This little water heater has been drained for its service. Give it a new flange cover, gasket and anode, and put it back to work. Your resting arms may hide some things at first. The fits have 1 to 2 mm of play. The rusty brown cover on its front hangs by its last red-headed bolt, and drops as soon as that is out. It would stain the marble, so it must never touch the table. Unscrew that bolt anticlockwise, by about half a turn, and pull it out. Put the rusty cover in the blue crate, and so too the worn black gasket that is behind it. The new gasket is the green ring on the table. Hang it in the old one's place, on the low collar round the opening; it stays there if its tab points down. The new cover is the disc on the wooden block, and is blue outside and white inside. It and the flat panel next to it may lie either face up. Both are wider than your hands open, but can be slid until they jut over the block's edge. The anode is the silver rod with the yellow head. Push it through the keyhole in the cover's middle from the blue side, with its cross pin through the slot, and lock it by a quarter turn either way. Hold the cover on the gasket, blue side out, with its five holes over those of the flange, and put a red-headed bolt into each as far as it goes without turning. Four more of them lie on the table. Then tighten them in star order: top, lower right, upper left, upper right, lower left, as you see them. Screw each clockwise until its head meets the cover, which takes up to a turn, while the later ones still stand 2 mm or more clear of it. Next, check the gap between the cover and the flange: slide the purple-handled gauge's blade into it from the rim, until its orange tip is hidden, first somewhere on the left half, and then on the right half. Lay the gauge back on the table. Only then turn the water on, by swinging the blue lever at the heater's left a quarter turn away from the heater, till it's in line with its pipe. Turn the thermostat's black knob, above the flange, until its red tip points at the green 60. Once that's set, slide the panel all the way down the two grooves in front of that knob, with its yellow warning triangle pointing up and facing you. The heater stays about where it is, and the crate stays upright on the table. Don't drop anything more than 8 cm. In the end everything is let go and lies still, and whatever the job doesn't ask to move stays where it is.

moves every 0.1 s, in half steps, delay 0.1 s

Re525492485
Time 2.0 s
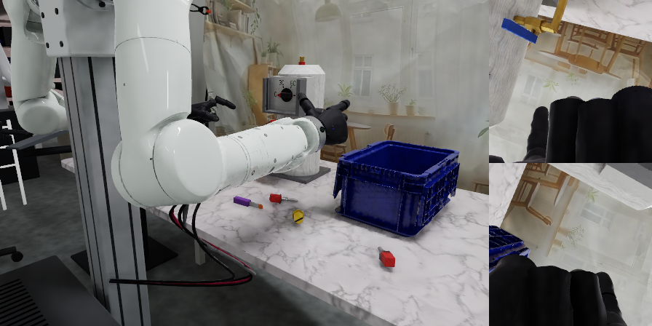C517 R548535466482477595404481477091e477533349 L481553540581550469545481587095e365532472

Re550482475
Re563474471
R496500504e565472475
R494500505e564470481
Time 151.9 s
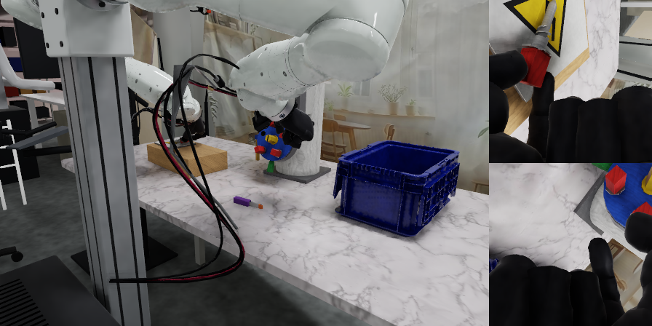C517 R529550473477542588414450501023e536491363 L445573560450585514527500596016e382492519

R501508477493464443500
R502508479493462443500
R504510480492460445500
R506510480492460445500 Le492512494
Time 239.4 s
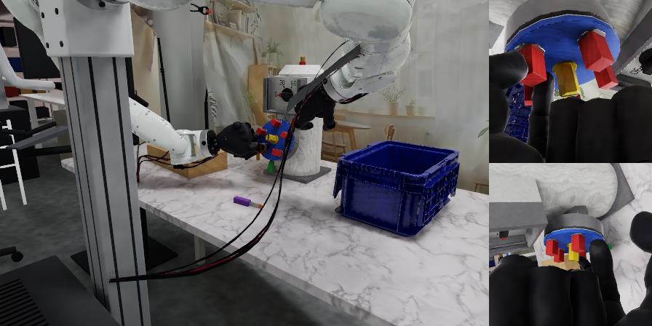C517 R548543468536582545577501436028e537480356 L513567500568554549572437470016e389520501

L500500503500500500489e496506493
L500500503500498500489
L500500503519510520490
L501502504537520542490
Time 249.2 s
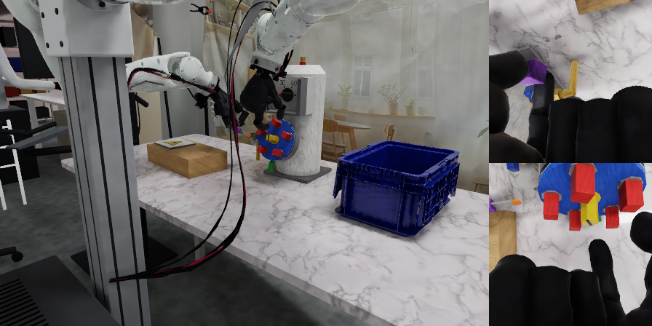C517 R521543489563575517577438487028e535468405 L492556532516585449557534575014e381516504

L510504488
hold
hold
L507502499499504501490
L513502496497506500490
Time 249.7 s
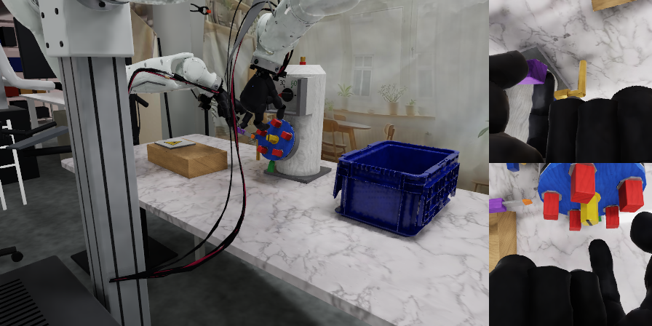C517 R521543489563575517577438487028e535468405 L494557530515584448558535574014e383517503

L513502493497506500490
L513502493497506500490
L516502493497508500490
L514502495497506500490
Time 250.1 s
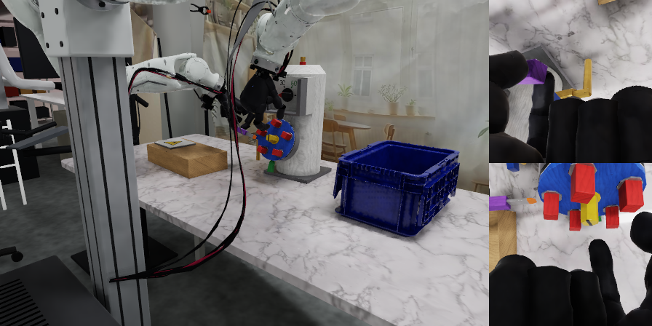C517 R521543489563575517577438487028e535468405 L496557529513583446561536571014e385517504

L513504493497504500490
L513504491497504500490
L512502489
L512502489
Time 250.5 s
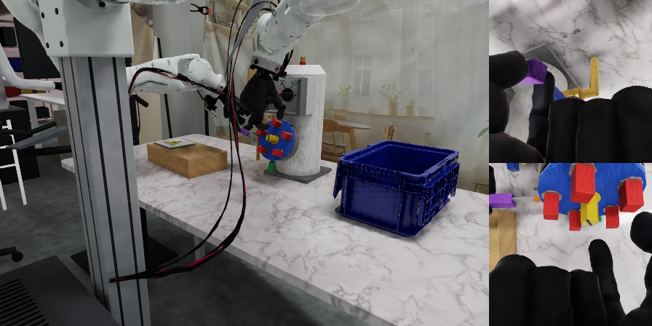C517 R521543489563575517577438487028e535468405 L498558528512583445562537569014e388517504

L510504488
L509504489
L512502489
L513502488
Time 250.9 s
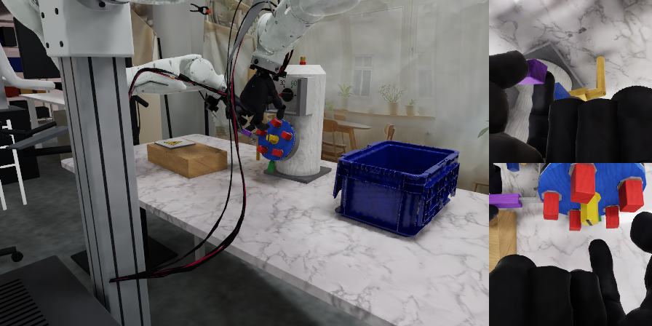C517 R521543489563575517577438487028e535468405 L500558527511582445563537568014e389517503

L512502489
L510504490
L510504490
L509504489
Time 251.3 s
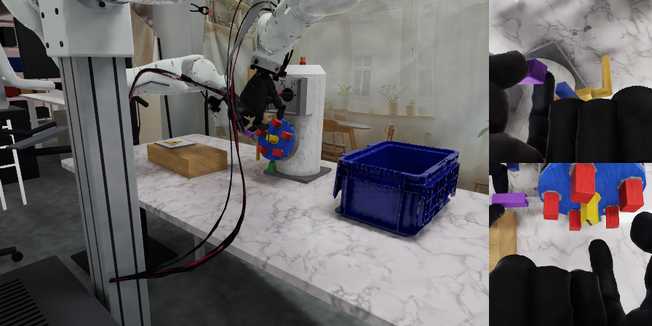C517 R521543489563575517577438487028e535468405 L502559525511582445563537568014e391518503

L507502493
L504500496
hold
hold
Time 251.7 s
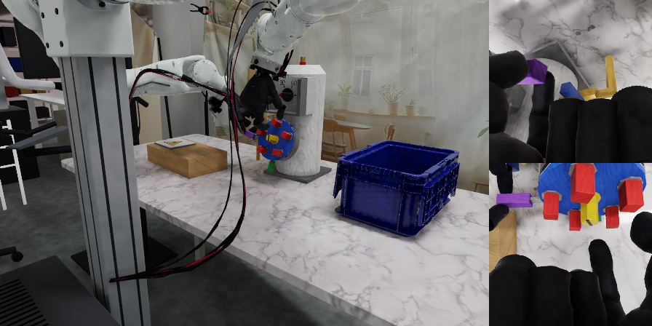C517 R521543489563575517577438487028e536467404 L503559524511582444563537568014e391518503

hold
R471466483495508530500 L488496511
R442434467492514559500 L474494525
R438414465493518566500 L465492536
R436416464493518566500 L463492537
R435426465492516565500e511492459 L477494522
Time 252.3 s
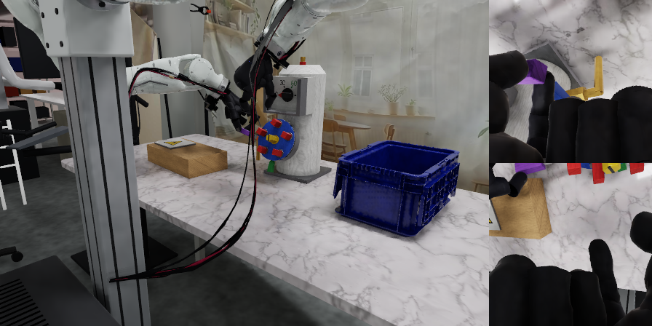C517 R509530482531595508594471481028e538467398 L498558528511582444563537568014e388517504

R442434467492516562500e510492461 L490500510
R457448472491516558500 L483488491498504474490
R461456473489516562500 L469474485496508446490
R470468479488518566500 L450478487495508439490
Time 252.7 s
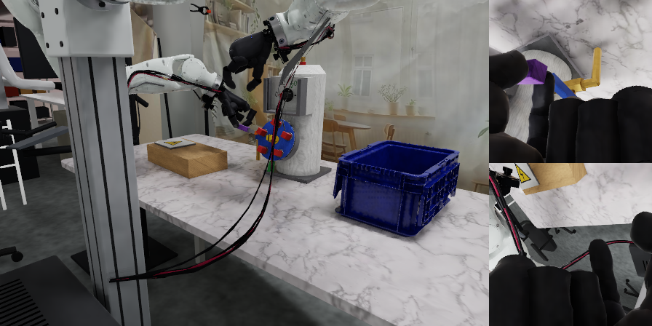C517 R497517476486599501595514471028e540469390 L496554529522580444569528566014e381517502

R477476484486520567500e502532473 L450482487494506440490
R486488488483522570500e499536479 L451478483492506439490
R493502490479522571500 L453478481492506436490
R499510496479522569500 L457476477488504437490
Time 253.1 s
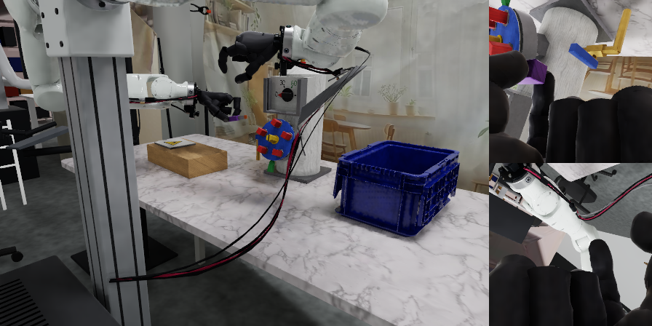C517 R492510473439579498572554456028e540477386 L489546526552560439579494561014e365520494

R500512497481520564500 L463476472484502441490
R500508497479520563500 L474472464476502448490
R500508497479520563500 L480468458472500452490
R497508497477518563500 L492462450468500456490
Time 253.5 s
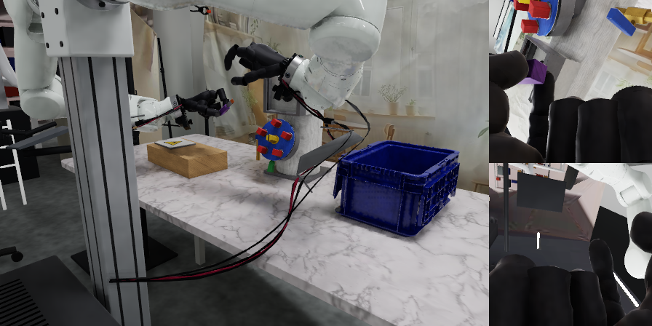C517 R493510473409542502533572439028e538488382 L482539519569526432573470562014e361525485

R493506496475518564500 L498462442462500462490
R493504496472518564500 L505456432454500466490
R492504494471516565500 L511450421449500469490
R492502494471514565500e480538458 L516446411444500470490
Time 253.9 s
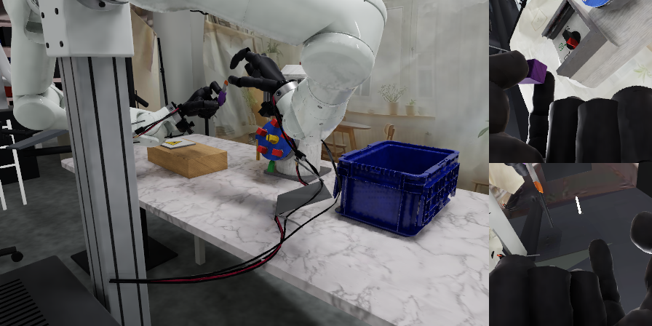C517 R493509473401498512489565425028e535496376 L483530508572487431563471572014e363530474

R490500495471514565500e482534457 L516444409442500470490
R493494496472516564500 L516442406442502470490
R490494495471514563500 L516440409442502470491
R489494494471514563500 L509464442464502482491
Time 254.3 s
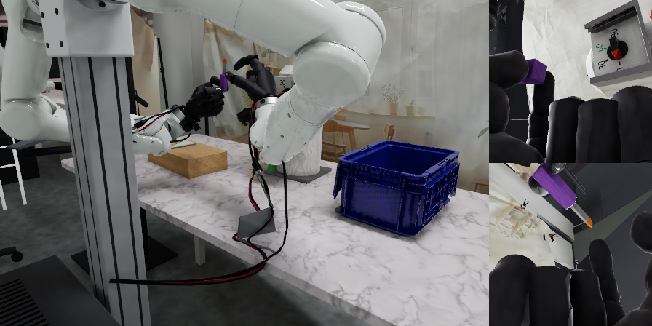C517 R493509474414458529455535418028e532501369 L486519491565447445559488580014e365535460

R487494495472514564500 L504488477488500492491
R487494495484506539500
R489498494495500513500e493510487
Re493506490
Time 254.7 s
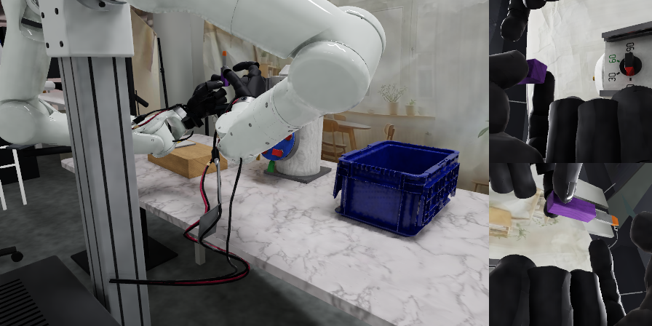C517 R492508473434438542442505418028e531502366 L487516486561438451559494581014e366536454

hold
hold
hold
R498506521500500503500
R496514542500500506500
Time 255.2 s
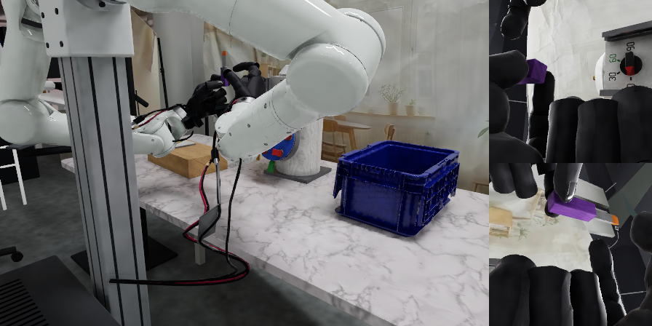C517 R492508474435438543442505419028e530503366 L487515486561438451558494581014e366536453

R496516548503498506500
R497514541501500504500
R499510528
R494500520
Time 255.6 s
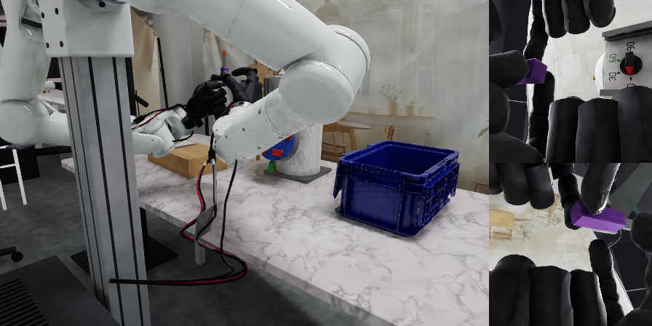C517 R491511481437435542442502418028e529507373 L487515486561438451558494581014e366536453

R494492517501500501500
R491490517
R495494510
R491490511
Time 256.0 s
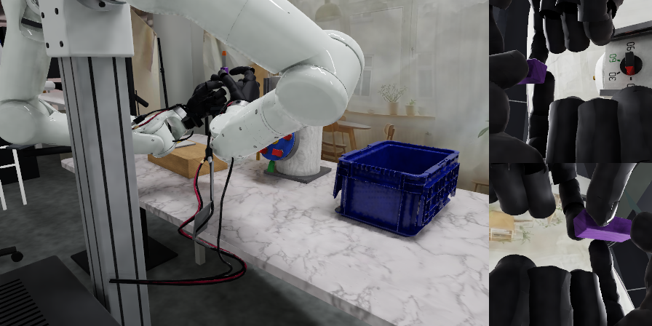C517 R489510484438434542442502418028e528509376 L487515486561438451558494581014e366536453

R485482514
R487482509501500501471
R497490503501500501471
R503498500500500500491
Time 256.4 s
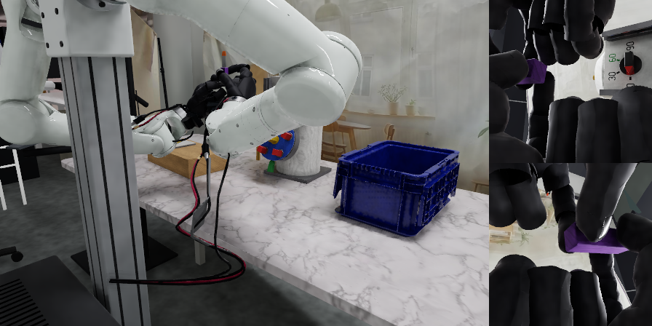C517 R487508486438434542442502418013e528509377 L487516486561438451558494581014e366536453

R501498501500500500491
R501498501500500500491
Re496506493
Re496506493
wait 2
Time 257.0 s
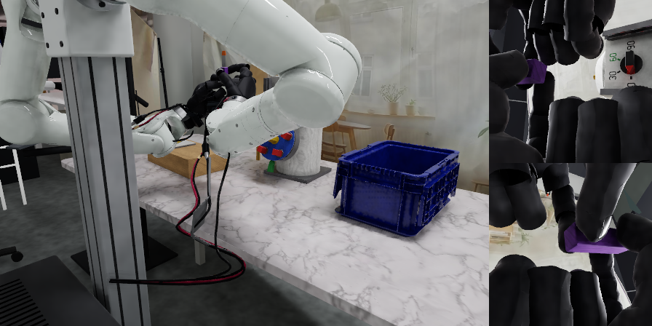C517 R487508486438434542443502418013e527509377 L487515486561438451558493581014e366536453

hold
L500500497500502500514
L499500499500502500514
L499500499500500500511
hold
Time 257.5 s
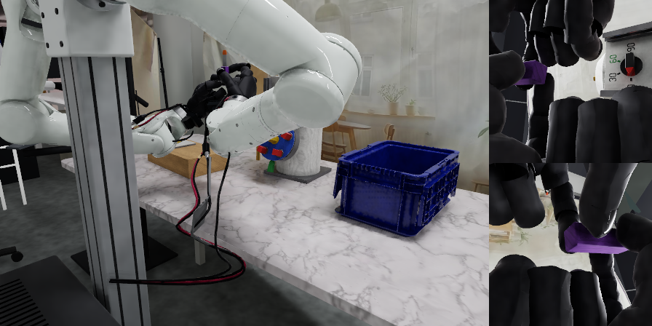C517 R487507486438434542442502418013e527509376 L487515486561438450559493581019e366536454

hold
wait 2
R523532481478492482491 L485516514
R548564463456484462491 L469532526
R574576450449484452491 L479552536495506513500
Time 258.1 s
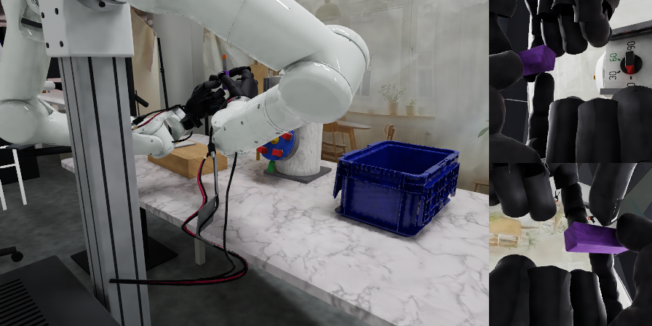C517 R490513484431444546446498416013e530505372 L485517487561437451559493581020e365535455

R568570450452482449491 L496558537492512524500
R574566450464482446491 L514568542486518538500
R578560452474482445491 L527576546480522546500
R583560466476486448491 L532574546480526549500
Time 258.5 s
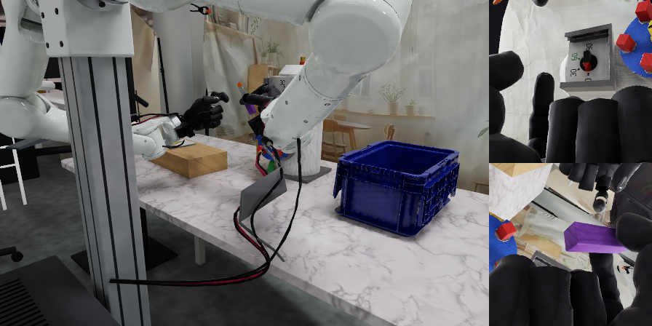C517 R503528474412489546455489411013e535488357 L485530495568445451566514574020e360532463

R583556477478490453491 L534572548481528547500
R591564497470496457491 L534574551481526547500
R603574511460504458491 L534574554480524549500
R607576526455510460491e509500530 L521540535489514527500
